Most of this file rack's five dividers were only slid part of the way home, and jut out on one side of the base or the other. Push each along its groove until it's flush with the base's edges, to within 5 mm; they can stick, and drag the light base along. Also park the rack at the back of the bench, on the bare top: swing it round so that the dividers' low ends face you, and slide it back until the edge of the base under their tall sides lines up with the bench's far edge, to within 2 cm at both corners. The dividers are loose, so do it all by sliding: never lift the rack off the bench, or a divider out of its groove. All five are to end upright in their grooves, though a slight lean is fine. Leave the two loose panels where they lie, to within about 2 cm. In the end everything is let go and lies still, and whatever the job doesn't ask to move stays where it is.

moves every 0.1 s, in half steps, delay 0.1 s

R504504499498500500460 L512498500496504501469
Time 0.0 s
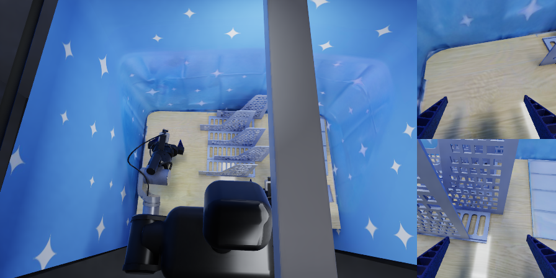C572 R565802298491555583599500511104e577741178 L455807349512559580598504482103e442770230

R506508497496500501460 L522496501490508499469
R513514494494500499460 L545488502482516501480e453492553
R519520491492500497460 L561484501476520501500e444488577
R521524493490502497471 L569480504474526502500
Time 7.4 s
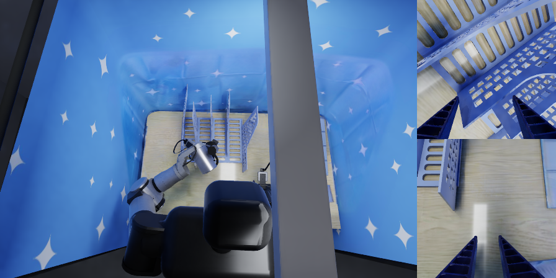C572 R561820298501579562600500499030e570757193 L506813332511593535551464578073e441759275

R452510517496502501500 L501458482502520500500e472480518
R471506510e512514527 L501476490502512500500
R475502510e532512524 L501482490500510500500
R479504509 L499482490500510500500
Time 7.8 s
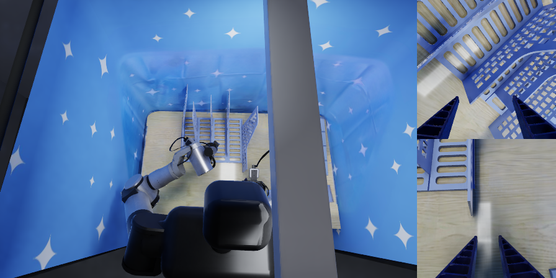C572 R554822301502580560600500497030e569761199 L506806329516593534560464572073e437756278

R475504508 L499478492502510500500
R479504507e523508521 L499482492500508500500e482480517
R483502507e536508525 L499486494500506500500e482478519
R487500508 L497488496502506502500
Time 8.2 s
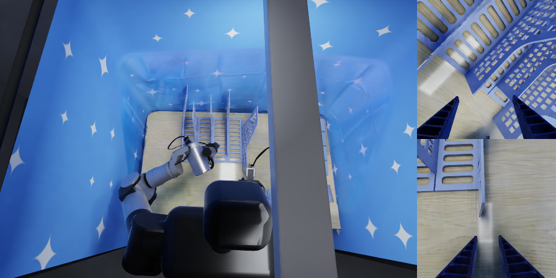C572 R550823302502580560600500497030e572763202 L506803327518593533564464568073e434754279

R487502506 L501490494500506500500
R486502504e521504519 L499490494500506500500
R484500504e528506524 L497488496500506500500e486482514
R491500505 L500492498e488482514
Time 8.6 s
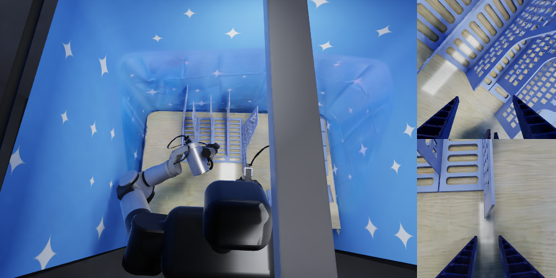C572 R548823303502580560600500497030e576764205 L506801326519593532567464565073e433752281

R494500503
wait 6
Le500502498
L500500500504504499500e499506494
L500500502506508501500e500512486
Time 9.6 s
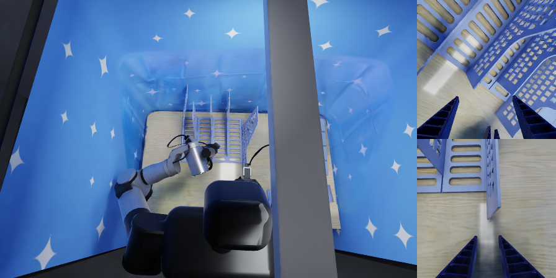C572 R547823303502580560600500498030e577764207 L506800326520593532568463564073e432750282

L502502502508512501500e501518480
L503500504510516501500e500522474
L501500504512520500500e499526466
L497500507516522502500e498528460
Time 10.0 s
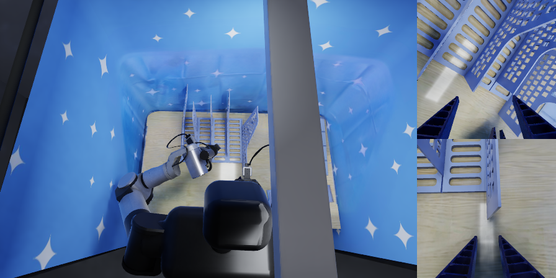C572 R547823303502580560600500498030e577764207 L506800326522591536575460554073e432754278

L491502507517520504500e500530456
L487500508519520505500e501530451
L479500511519520507500e501530447
L471500510520520509500e502528443
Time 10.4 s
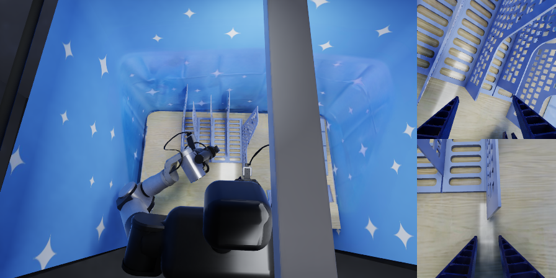C572 R547823303502580560600500498030e577764207 L504800328525586544584458535073e432759269

L463500511520518513500e502528441
L455502510521518517500e503524439
L449502509521516519500e503522439
L440504507517512522500e505520439
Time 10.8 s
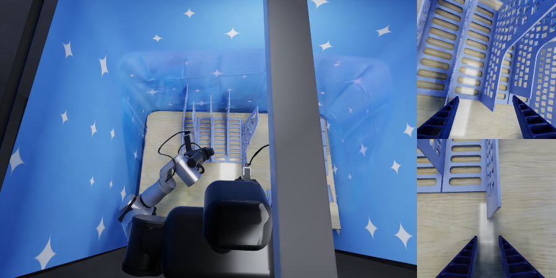C572 R547823303502580560600500498030e577764207 L496800331523582553592464516073e432765258

L438504503515512522500e508516440
L434504501514510524500e506512443
L431506500512508525500e506510445
L435506497510508525500e507508450
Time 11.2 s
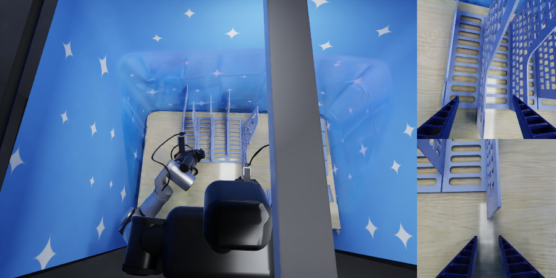C572 R547823303502580560600500498030e577764207 L483801332514578560598480504073e433768246

L436506493507506523500e506506455
L444504492505504520500e506504461
L452502493503504518500e506502469
L465500495502502514500e505502477
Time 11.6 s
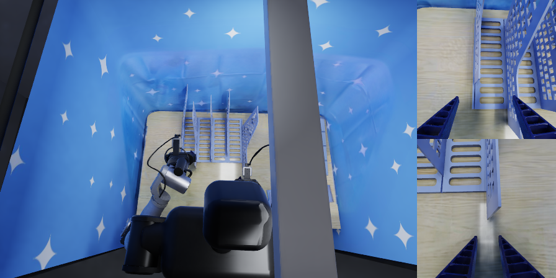C572 R547823303502580560600500498030e577764207 L471802331505577564600495498073e435769238

L477500495501500508500e504500485
L487502496e501500490
L494500499
hold
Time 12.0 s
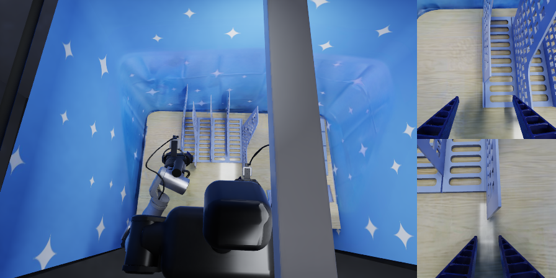C572 R547823303502580560600500498030e577764207 L468802330502577564600500497073e435769236

hold
hold
hold
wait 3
R501500506502500500500 L499514504502500500460
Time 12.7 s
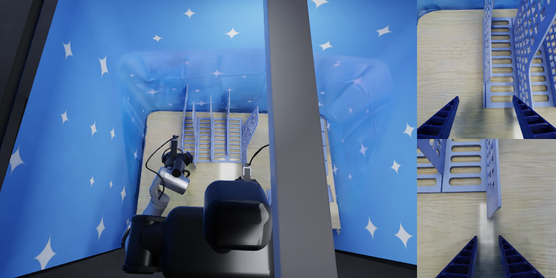C572 R547823303502580560600500498030e577764207 L468802330502577564600500497073e435769235

R501502510 L501528508502500500460
R503504518506500499500 L502552512504500499471
R503504524508500501500e525502521 L504566516506500499489e481494493
R503504518e529502522 L503556506e480494501
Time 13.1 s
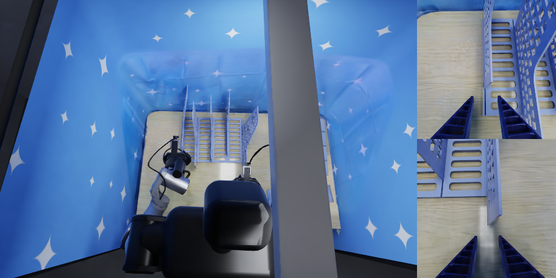C572 R547824306502578562600500497030e578764208 L468808333502574567600499498033e435769234

R501504520506498499500 L502552514502502502500
R499506520506500499500 L505550523506502501500
R502506516 L502546514
R501502518506500501500e512502516 L505532518
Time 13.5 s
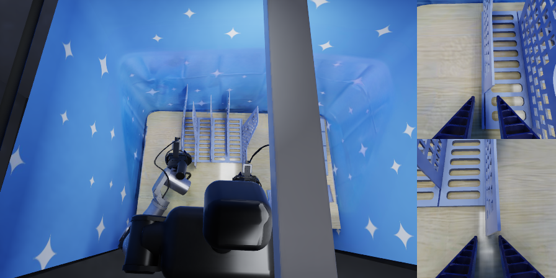C572 R548825309502576565600499498030e581765211 L468819336502572569600500497031e433768234

R501502520506500501500e516500516 L504524526502500500500e494498525
R502506516504500499500 L501520524e490498526
R500502512 L500514514
R501502510504500499500 L502510514
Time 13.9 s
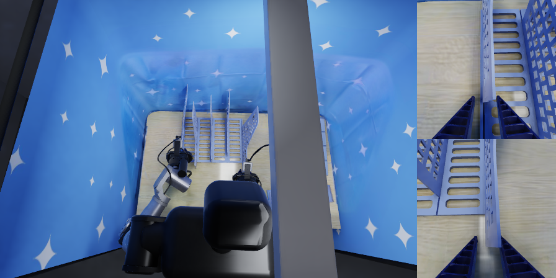C572 R548825313502573568600500497030e583765214 L468823341502572570600500497031e433768238

R500502512 L502508514502500500500
R499504508 L502508514
R499500510502500502500e510500513 L502508512
R499500510e512500512 L502506512e490496516
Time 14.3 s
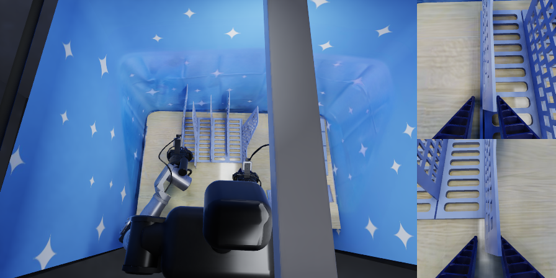C572 R548825315502572569600500497030e583765215 L468825343502571570600501497031e433768240

R501502508502500500500 L500504512e488496516
R499502506 L499506510
R499502504 L503504506
hold
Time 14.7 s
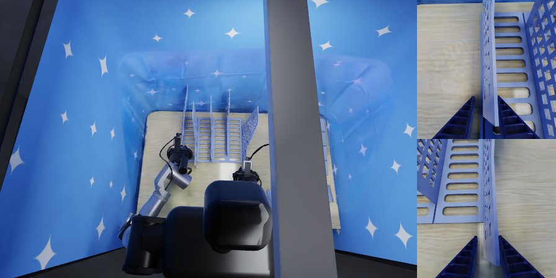C572 R548826316502571570600499497030e584765216 L468826345501571570600501497031e433768242

hold
hold
hold
hold
hold
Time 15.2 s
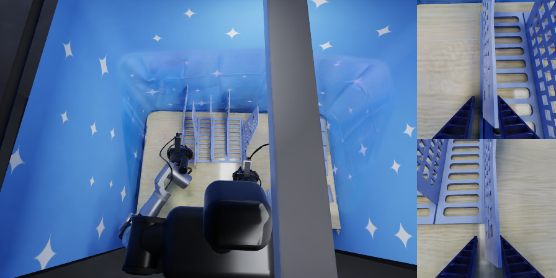C572 R548826316502571570600500497030e584765216 L468826345502571570600501497031e433768242

hold
R498500500502500500470
R494500499502500500470
R495502497500500500483
R499502496
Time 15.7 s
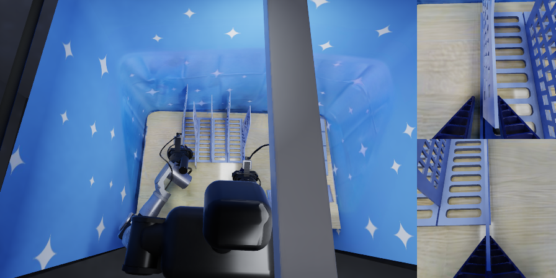C572 R547825317502570571600500497003e583766216 L468826345502571570600500497031e433768242

R501502506
R500502514
R500502528
R503502534
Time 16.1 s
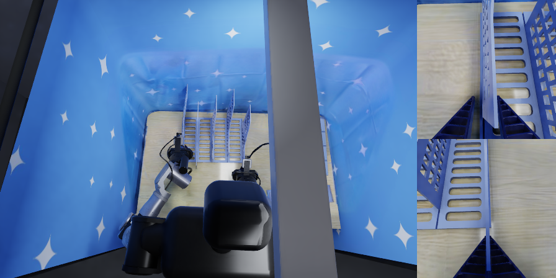C572 R547825319502571571600500497003e583766218 L468826345502571570600500497031e433768242

R504502526e511502533
R503502520e512502529
R505502520
R505502518
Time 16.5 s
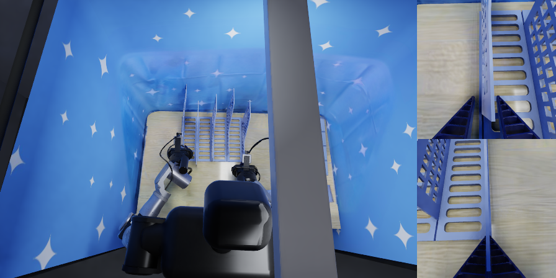C572 R547825324502571571600500497003e584767224 L468826345502571570600500497031e433768242

R504502516
R504502514
R504502512
R504502512
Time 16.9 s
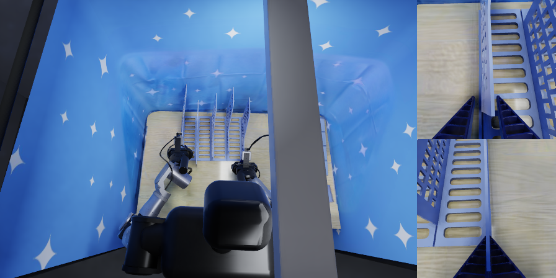C572 R547825327502571571600500497003e584767227 L468826345502571570600500497031e433768242

R504502512e509498519
R503502510e511498519
R505502505
R504502499
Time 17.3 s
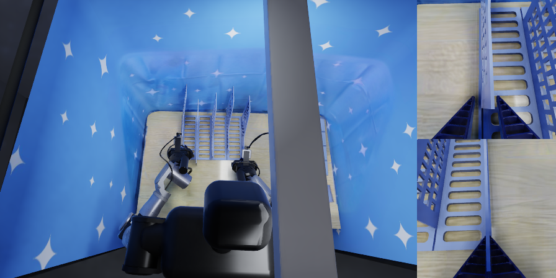C572 R547825330502571571600501497003e585767230 L468826345502571570600500497031e433768242

R504502499
R504502499
R504502497
R504502497
R504502499
R504502499
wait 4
R503502506 L499500506
R502502512 L499500510
R501502510 L499500508
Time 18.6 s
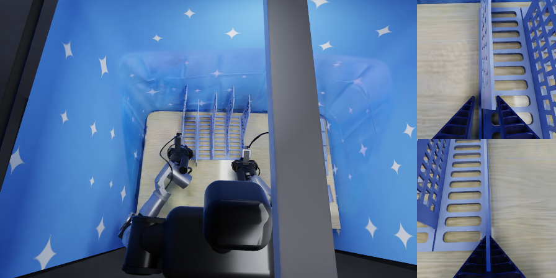C572 R548825330502570571600500497003e585767231 L469826346502571570600500497031e433768243

R499502506 L497500508
R499502506 L498500512
R499502508 L498498514
R497502507 L498498512
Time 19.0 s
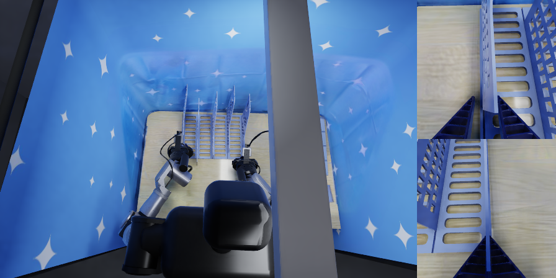C572 R548825332502570571600500497003e585767232 L469826348502571570600500497031e433768245

R497502507 L498498512
R497502505e506498511 L497500510
R496502503e505498509 L497500507
R496502499 Le491496505
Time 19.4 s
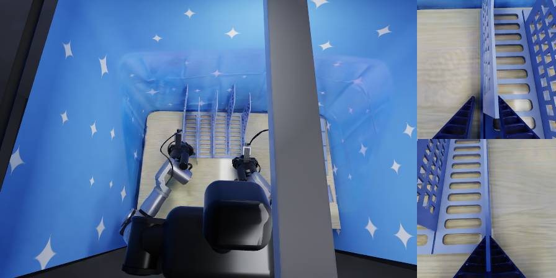C572 R548826333502570571600500497003e586767234 L469826350502571570600500497031e433768246

R496502499
R496502499
R496502499
R496502499
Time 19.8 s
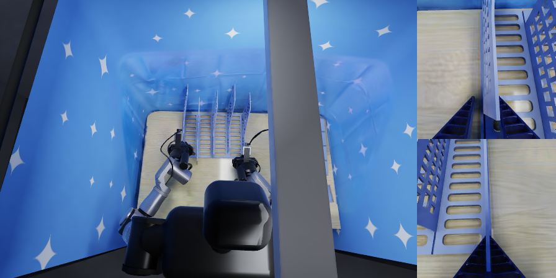C572 R548826333502570571600500497003e586767234 L469826350502571570600500497031e433767247

R496502499
R496502499
R496502499
R496502499
R496502499
R496502499
R495502497
R495502497500500500528 L500500500502500500470
R496502499500500500528 L500500500502500500470
R494498501500498502520 L500500498500500500483
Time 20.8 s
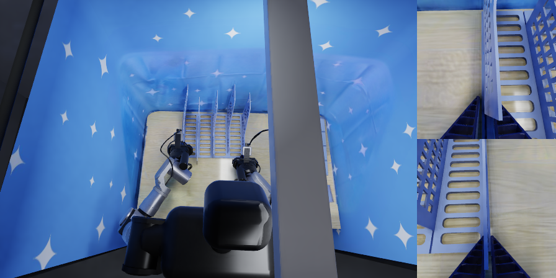C572 R549826333503571571600499497018e586767234 L468826350502571571600500497010e433767247

R492494503
R497492505 L501500490
R498496502 L499500482
L499500466
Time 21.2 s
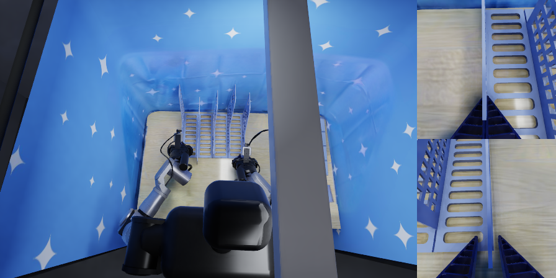C572 R548826333502571571600500497029e586767234 L468826349502571571600500497003e432767246

L498500460
L500500472
L501500476
L501500476
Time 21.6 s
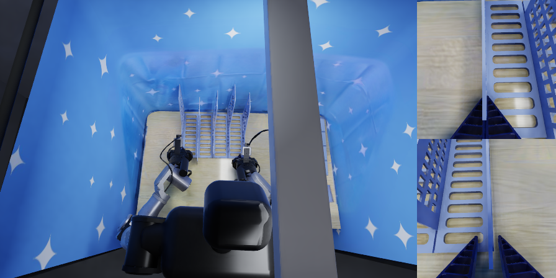C572 R548826333502571571600500497029e586767234 L468826343502571571600500497003e431767240

L501500478
L499500482
L500500484
L500500486
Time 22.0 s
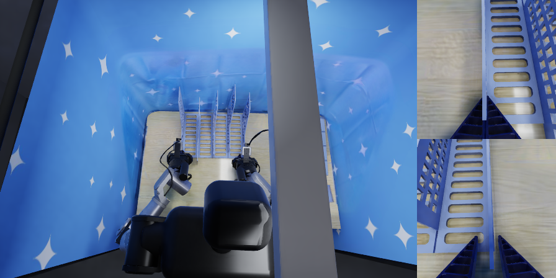C572 R548826333502571571600500497029e586767234 L468826339502571571600500497003e431767237

L500500488
L500500488
L500500486
Re505498507 L499500492
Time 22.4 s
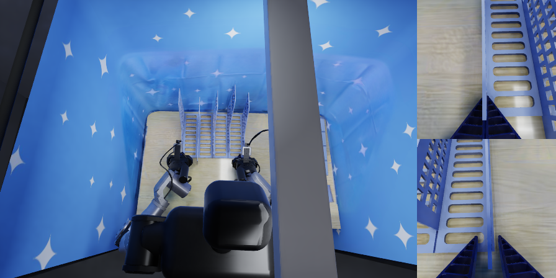C572 R548826333502571571600500498029e586767234 L468826336502571571600500497003e430767235

Re505498507
hold
hold
hold
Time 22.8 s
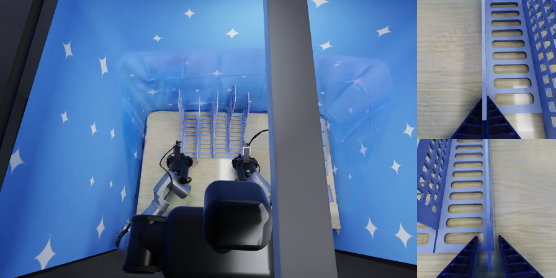C572 R548826333502571571600500498029e587767235 L468826336502571571600500497003e430767234

R504500501500500500471 L500500500500500500529
R508500501500500500471 L500500498500500500529
R508498501500500500484 L500498488500500500521
R504498501 L501498478
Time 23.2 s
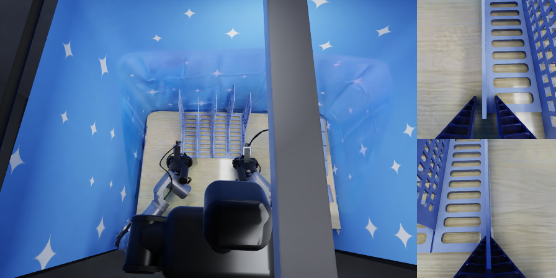C572 R549826333502571571600500498003e587766235 L468826335502571571600500497028e430767233

R503498508 L500498458
R504500512 L500498441
R504500516 L501498433
R502500516 L501496433
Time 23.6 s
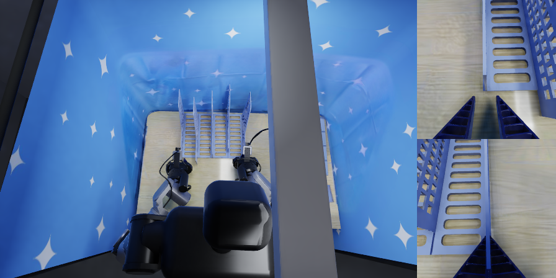C572 R549826334501571571600500498003e587766236 L468826326501571571600501497030e429766225

R501500510 L524496442
R503498504 L546496453
R502498502 L567498476
L572500494
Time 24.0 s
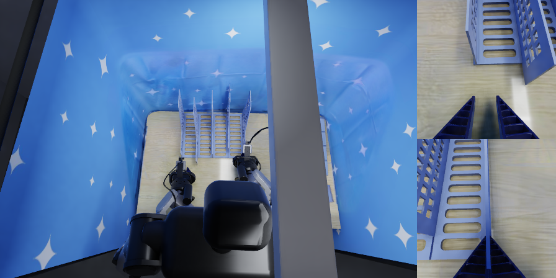C572 R549826335502571571600500498003e587766237 L473825315501571571600501497030e432764217

L567498503
L557500516e524518541
L546502528e514518557
L532498526
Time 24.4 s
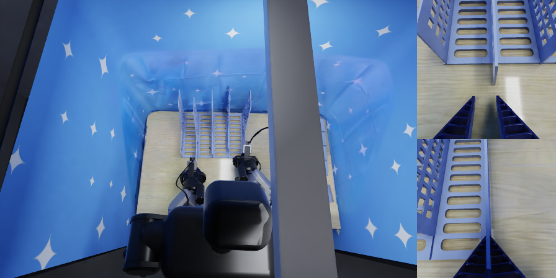C572 R549826335502571571600500498003e587766237 L486825317502571570600500498030e440768220

L514500526
L504502530
L500500530e484504547
L501500518e478500542
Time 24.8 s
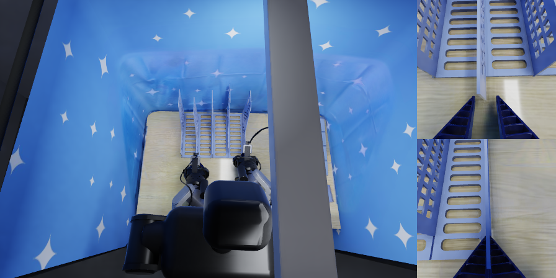C572 R549826335502571571600500498003e587766237 L488826322502571570600500498030e442769227

L500498516
L504500514
L500500516
L500500516e488498530
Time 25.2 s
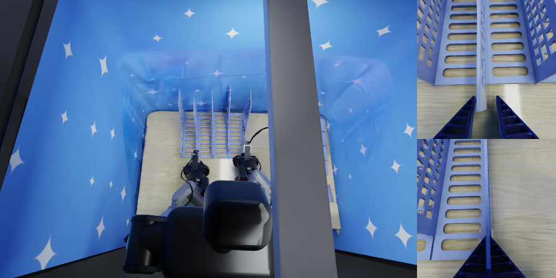C572 R549826335502571571600500498003e587766237 L489826325502571571600500497030e439770233

L500500516e486498532
L500500514
L502500512
L501500508
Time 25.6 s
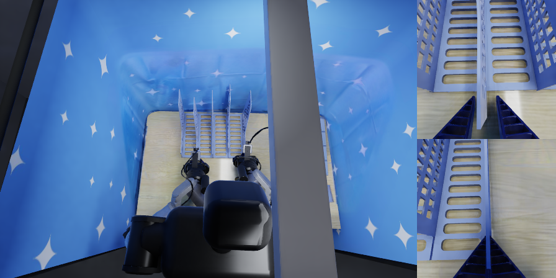C572 R549826335502571571600500498003e587766237 L489826327502571571600500497030e438769237

L501498504
hold
hold
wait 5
R500500500500500500528 L500500502500500500470
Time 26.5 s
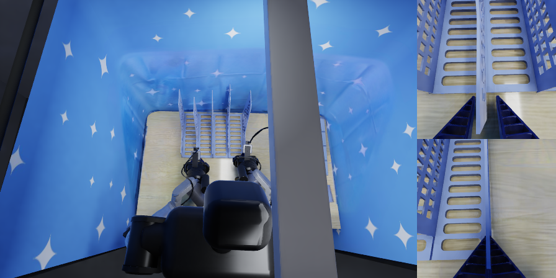C572 R549826335502571571600500498003e587766237 L489826328502571571600500497030e438769238

R500500500500500500528 L500500502500498500470
R496502488500500500520 L500500500500498500483
R497500476 Le488496512
R495502448 L499500510e487496522
